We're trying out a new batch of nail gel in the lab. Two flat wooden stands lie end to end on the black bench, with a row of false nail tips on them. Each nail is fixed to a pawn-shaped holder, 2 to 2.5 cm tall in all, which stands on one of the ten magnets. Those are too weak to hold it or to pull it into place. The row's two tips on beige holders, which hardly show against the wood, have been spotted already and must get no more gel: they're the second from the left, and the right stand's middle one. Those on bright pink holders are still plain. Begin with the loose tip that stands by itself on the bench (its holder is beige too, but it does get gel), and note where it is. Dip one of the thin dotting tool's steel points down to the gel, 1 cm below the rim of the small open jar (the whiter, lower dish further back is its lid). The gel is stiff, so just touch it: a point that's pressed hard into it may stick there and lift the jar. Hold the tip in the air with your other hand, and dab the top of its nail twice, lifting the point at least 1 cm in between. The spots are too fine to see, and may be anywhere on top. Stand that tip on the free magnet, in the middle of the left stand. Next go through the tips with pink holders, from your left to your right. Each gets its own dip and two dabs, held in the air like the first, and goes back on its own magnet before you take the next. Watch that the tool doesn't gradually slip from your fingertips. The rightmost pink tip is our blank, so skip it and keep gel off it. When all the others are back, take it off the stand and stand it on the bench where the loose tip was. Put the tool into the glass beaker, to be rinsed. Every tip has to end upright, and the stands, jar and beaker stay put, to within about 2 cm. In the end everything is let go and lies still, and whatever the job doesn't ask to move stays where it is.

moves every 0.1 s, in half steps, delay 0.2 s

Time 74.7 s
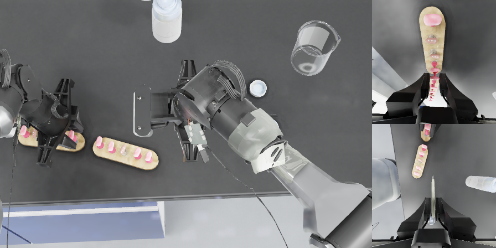C570 R499727337485596524494475597007 L449752338527596496520498598017

R660504513508484456495 L502504498
R659506515508484456495
R646508514508484458495
R634510514508486462495
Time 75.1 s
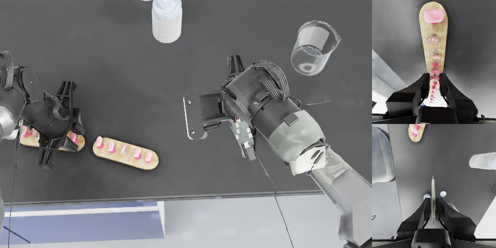C570 R525725339503596529480473594007 L450753337527596495521499598017

R602532510503488468495
R578554507499490472495
R548564504495492478495
R530564501493494482495
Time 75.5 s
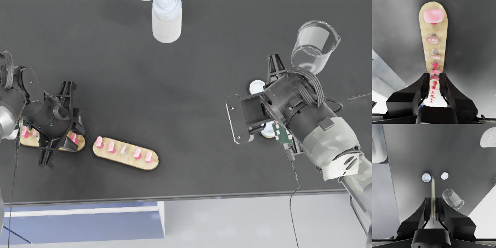C570 R544726341515593534471471591007 L450753337527596495521499598017

R522548501495496486495
R520538499495498488495
R520528499495498488495
R520524499495498488495
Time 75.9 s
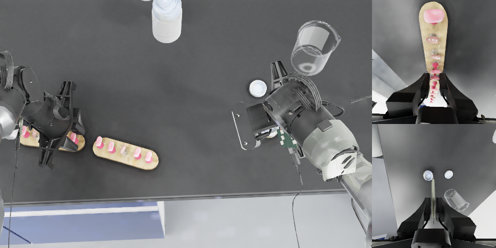C570 R546732342517592534467472590007 L450753337527596495521499598017

R520524497493500488495
R520524497493500488495
R516520497494500490495
R512512495496500492495
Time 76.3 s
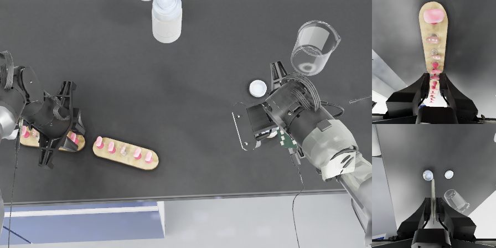C570 R547733342518592534467473590007 L450753337527596495521499598017

R508506494
R504502496
hold
hold
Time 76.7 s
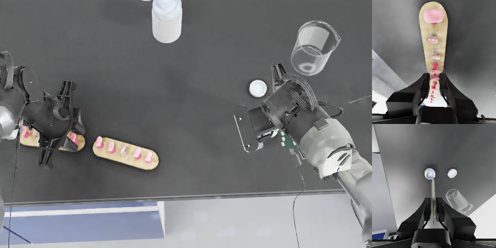C570 R548735342521592533465475590007 L450753337527596495521499598017

hold
R500510500 L500500500500500500518
R502522500 L500500500500500500518
R502528500 L500484500500500500513
R500526502 L500466502
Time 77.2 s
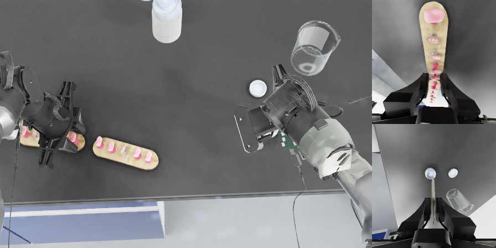C570 R549736342522592532466476591007 L450754337527596495521500598027

R498514506 L506450500500500498500
R496506506 L512436503500498496500
R496502506 L536444500501498486500
R498500504 L558458495499496478500
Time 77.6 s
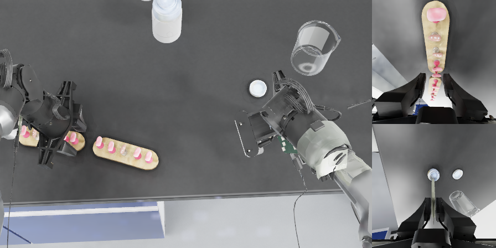C570 R549739341523592531466477591007 L450751336528596493521501598034

R498500504 L560482495499496476500
R498500504 L552498494499498480500
R498500504 L530512495501500488500
L516522501502500494500
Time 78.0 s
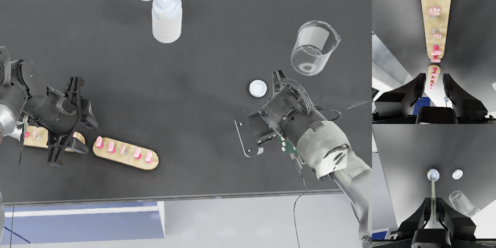C570 R549739341523592532466477591007 L457747336537593493519500598034

L508516502
L506508502
L506500502
L506498500
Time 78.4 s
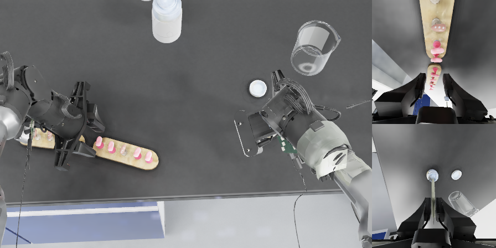C570 R549739342522592532466476591007 L460750335540592493519499598034

L506496500
L506496500
L506496500
L504498500
hold
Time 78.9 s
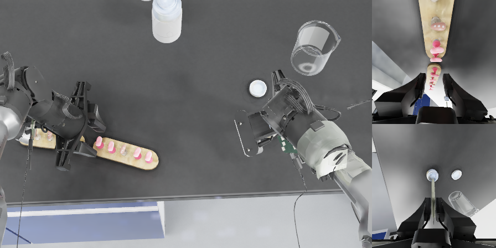C570 R549739342522592532466476591007 L460750335540591493518499598034

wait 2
R500508498 L500502500500500502500
R500518496 L502504500500502504500
R500516496 L502510500500502508500
R500510498 L502514502502502510500
